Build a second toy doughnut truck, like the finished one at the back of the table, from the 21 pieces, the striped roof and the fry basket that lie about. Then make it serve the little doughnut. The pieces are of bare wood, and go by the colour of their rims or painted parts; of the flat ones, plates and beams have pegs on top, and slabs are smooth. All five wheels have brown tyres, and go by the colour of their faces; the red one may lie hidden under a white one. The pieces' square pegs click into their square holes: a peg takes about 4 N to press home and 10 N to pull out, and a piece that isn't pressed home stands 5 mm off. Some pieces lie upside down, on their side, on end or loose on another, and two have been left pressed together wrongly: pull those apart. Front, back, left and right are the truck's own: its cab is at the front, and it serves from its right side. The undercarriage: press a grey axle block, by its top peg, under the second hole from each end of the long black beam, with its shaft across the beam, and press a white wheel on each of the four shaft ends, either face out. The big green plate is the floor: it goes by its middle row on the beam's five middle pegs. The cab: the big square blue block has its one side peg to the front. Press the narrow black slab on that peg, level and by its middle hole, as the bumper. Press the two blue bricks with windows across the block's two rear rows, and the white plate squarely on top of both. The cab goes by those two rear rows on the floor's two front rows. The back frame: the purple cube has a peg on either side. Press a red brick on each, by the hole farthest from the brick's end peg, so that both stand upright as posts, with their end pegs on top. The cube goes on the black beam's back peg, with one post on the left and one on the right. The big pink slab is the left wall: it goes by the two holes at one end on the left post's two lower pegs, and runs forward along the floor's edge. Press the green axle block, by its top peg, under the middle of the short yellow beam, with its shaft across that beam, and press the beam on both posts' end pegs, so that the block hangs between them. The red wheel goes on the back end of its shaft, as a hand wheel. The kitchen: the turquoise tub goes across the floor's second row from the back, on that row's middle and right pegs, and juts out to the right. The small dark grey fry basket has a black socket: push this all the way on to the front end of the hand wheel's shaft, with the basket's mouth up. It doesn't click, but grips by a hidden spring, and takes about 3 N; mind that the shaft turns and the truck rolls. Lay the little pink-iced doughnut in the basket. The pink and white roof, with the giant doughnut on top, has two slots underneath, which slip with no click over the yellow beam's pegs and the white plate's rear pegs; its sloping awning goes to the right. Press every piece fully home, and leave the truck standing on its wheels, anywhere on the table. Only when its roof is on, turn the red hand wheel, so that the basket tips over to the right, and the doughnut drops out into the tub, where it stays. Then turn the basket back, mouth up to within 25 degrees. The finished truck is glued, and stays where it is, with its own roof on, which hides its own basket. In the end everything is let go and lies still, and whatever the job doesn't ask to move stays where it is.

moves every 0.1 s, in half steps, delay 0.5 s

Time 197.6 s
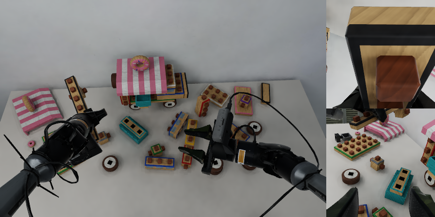C558 R510652317409525533531488594044 L438664341483577562412517455031

L507532526494504504490
L507528526
L506528528498504502490
L507526524
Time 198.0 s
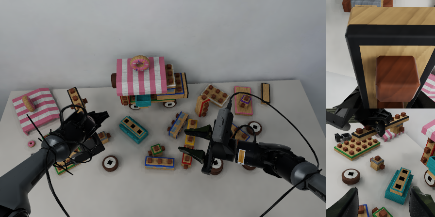C558 R510652317409525533531488594044 L437676344477585547413504450031

L505512518
L503508516502504500490
L501508512
L501510512
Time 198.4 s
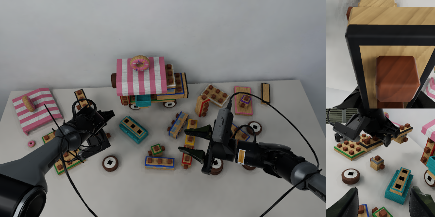C558 R510652317409526533531488594044 L438683348476587543413501450031

L499510512
L499508510
L498508508
L498508506
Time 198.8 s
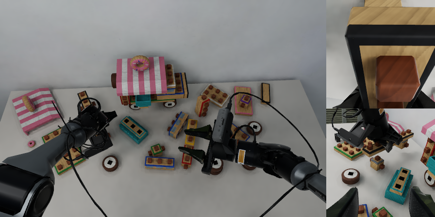C558 R510652317409526533531488594044 L439686349477588542413500451031

L498506504
L498502502
hold
L496502498
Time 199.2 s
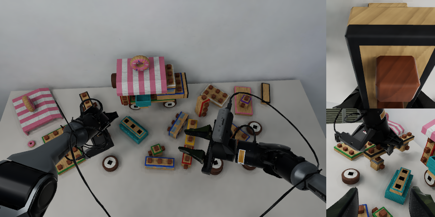C558 R510652317409526533531488594044 L440689350477588542413501451031

L496502498
hold
L496500500
hold
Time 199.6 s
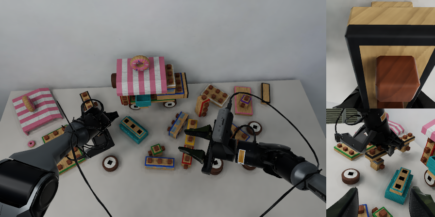C558 R510652317409526533531488594044 L440689351477587543413501451031

hold
hold
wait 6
R501492520502506500500
R502482538506514500500
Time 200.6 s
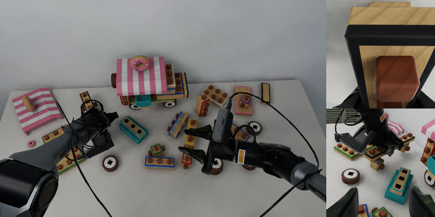C558 R510652317409526533531488594045 L439690351477587543412501452031

R505470562508522502500
R506460578512526503500
R506458580512526503500
R508462581508528502500
R512468583506532502500
R510474573504528502500
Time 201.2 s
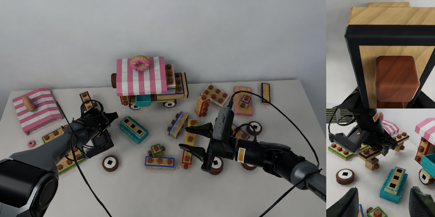C558 R511650322412525540538487592044 L439690351477587543412501452031

R516480577500532504500
R520484579496534506500
R515490561496526504500
R517496559492526506500
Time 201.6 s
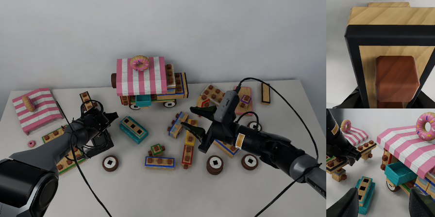C558 R513644335420521556553484583044 L439690351477587543412501452031

R521502561490530507500
R525510565483534509500
R527514564481536511500
R523518557479534513500
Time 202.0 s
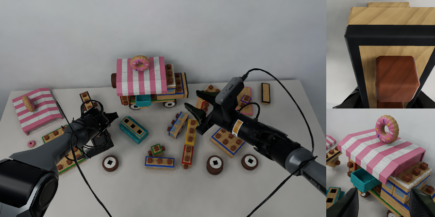C558 R517641347431520570569488571045 L439690351477587543412501452031

R517518553477532515500
R509516549477530521500
R504514546477528523500
R498516540477526525500
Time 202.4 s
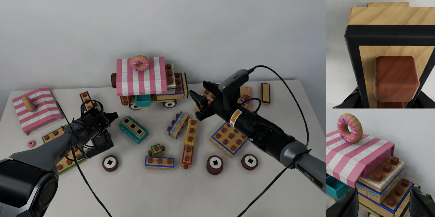C558 R522643357445524580582498557045 L439690351477587543412501452031

R494520536477524525500
R493538518471518516500
R492556504466514508500
R495572484460506498500
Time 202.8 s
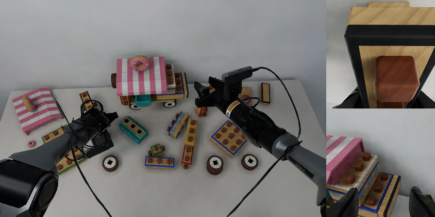C558 R526646365458530586591516539045 L439690351477587544412501452031

R496578472456502492500
R496578462456498490500
R496574456457496488500
R480562459458498498500
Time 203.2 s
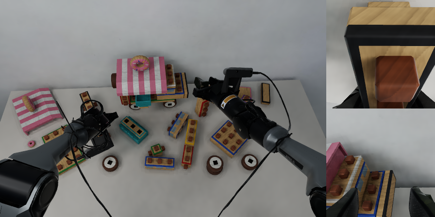C558 R526651368466540585592532522045 L439690351477587544412501452031

R468552464460500508500
R447534475465504520500
R433520484471504526500
R423510488472504533500
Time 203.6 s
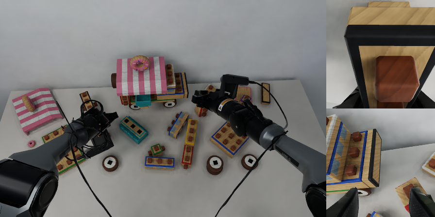C558 R528664362471562573594533510045 L439690351477587544412501452031

R419506486472504533500
R417504480472500533500
R413504473470498532500
R412500467470494532500
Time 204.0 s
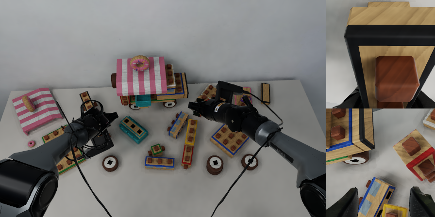C558 R522671357467574559591542498045 L439690351477587544412501452031

R412498463468492532500
R410492459470488532500
R410486457470486532500
R406484457472484535500
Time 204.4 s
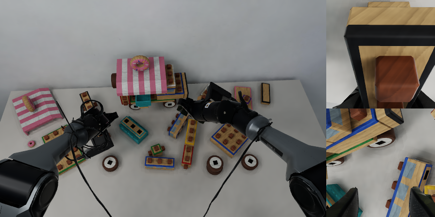C558 R509671354453575546579560484045 L439690351477587544412501452031

R408484457472484533500
R433490470483488523500
R439492473485488521500
R443494475487488519500
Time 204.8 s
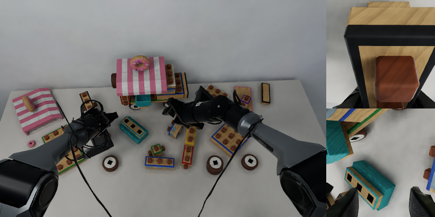C558 R498670349439572533568569475045 L439690351477587544412501452031

R443494477487488519500
R457496482491490514500
R463496484493490512500
R467496486495490510500
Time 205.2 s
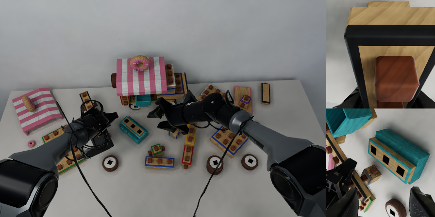C558 R487668345428565522558575467045 L439690351477587544412501452031

R467496486495490510500
R467496484496492508500
R471498486498492506500
R473498487498492508500
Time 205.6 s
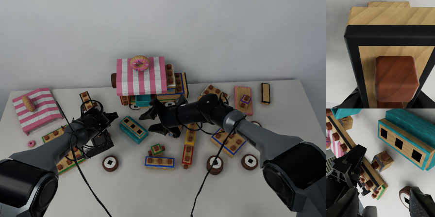C558 R481668342421560515551577462045 L439690351477587544412501452031

R473498489498492508500
R475498489498492508500
R479496489500492506500
R484496491502492504500
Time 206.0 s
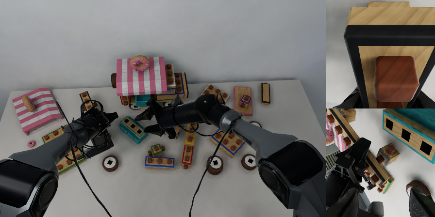C558 R478668341419557512549578460045 L439690351477587544412501452031

R486496491502494502500
R488498493504494500500
R488498493504494500500
R488498493504494500500
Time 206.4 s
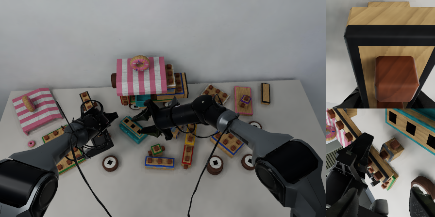C558 R476668340417554510546578458045 L439690351477587544412501452031

R488498493504494500500
R490498493504494500500
R492500496
R496500498
R498502498
R498502496
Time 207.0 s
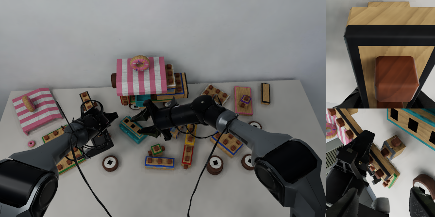C558 R475667340416554509546579459045 L439690351477587544412501452031

R498502496
hold
R498502496
R498502496
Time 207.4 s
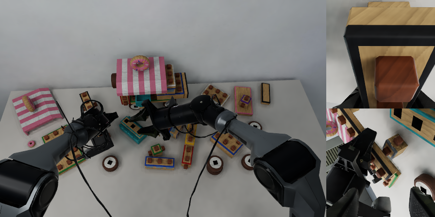C558 R474667340416554509546579460045 L439690351477587544412501452031

R498502496
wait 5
L502502498
L502506496498498500490
L504508494
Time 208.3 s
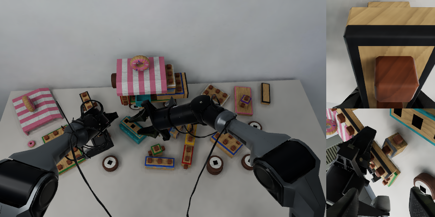C558 R474668339416554508547579461045 L439690351477587543412501452031

L504508494
L502510494
L502510494498498498490
L504508496
L506506498
L506506498
L506506498
L506506498
L506506498
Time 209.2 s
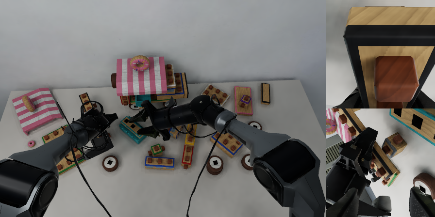C558 R474668339416554508547579461045 L439690350477587543413501452031

L506506498
L504504498
L504504498
L502504498
L502504498
L502504498
L502504498
L502504498
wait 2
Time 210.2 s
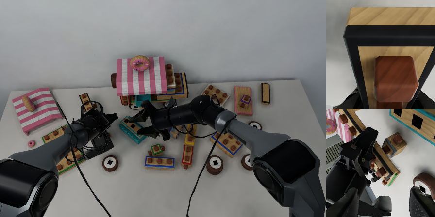C558 R474668339416554508547579461045 L439691350477587543413501451031

hold
L502504500
L502506500
L502504500
L502504500
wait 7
L500502500
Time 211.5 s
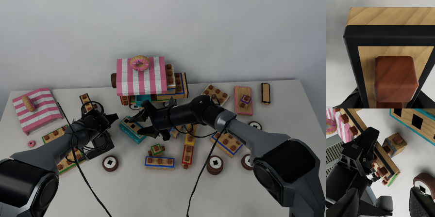C558 R474668339416554508547579461045 L439691350477588543413501451031

hold
L500504500498500502490
L498506500
L498506500
L498506500
L500500500500500500490
hold
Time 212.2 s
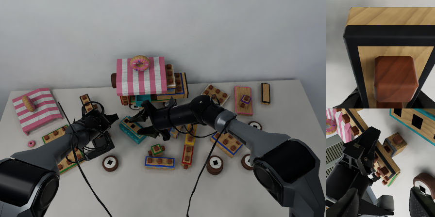C558 R474668339416554508547579461045 L440692350477588542413501451031

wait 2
L500494500
L500488500
L500490500
L498490502
L498492504
L498492504
L498492504
L498492504
L498492504
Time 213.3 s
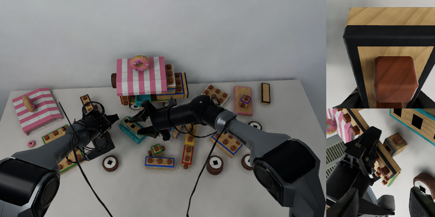C558 R474668339416554508547579461045 L440692350477588542413501451031

L498492504
L498494502
L498496502
L498496500
L498496500
L496498500
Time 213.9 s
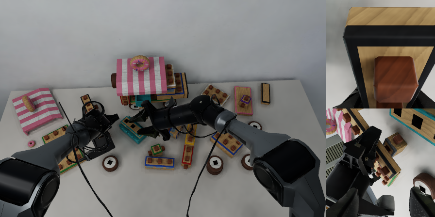C558 R474668339416554508547579461045 L440692350478588542413502451031

L496498500
L498498498
hold
hold
hold
L496498500
L498498500
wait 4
L496498500
L496498500
L494498500502502502490
L494496498
L494496498
L494498498
L496502498
L496502496
L494502496
L494502498
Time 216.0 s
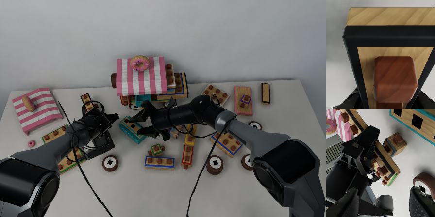C558 R474668339416554508547579461045 L440691350478588543412501452031

L496502498
L496502498
L494502498
L496502498
L496502498
L494502498
L496502498
L496502498
L496502498
L496502498
L496502498
L496502496
L496502496
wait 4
